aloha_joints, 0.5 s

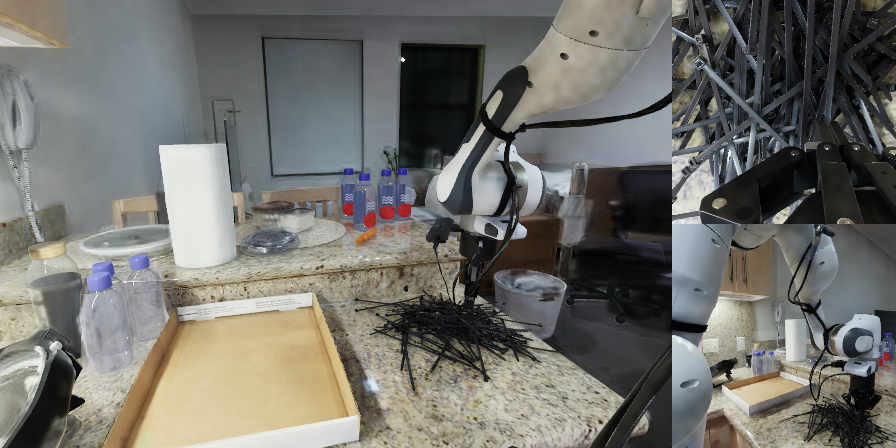R joints -15 15 -2 -131 10 147 116, 518 -153 42, 4 4 -100, 65 -76 0, 4. Camera 14 425 408, 87 -43 -24, -45 -89 -2
[-0.270, 0.253, -0.028, -2.281, 0.170, 2.571, 2.017, 0.04]

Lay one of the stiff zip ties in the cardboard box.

[-0.259, 0.168, -0.040, -2.276, 0.149, 2.482, 2.041, 0.00]
